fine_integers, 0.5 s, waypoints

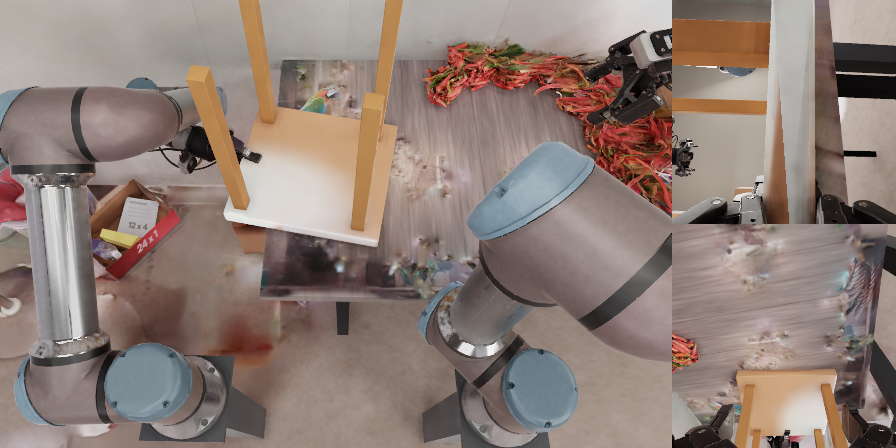R 448 -407 361, 10 55 -83, -98 17 0, 88. L 541 219 25, -36 -93 -2, 0 3 -100, 34. Camera -109 -3 984, 45 2 -89, 2 -100 -1
44763,-40655,36101,-16943,20226,5233,8751,54094,21865,2527,-3677,-20479,19954,3380

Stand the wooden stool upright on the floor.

44754,-40647,36101,-16942,20227,5244,8753,53722,20132,16558,-3511,-24670,14609,33
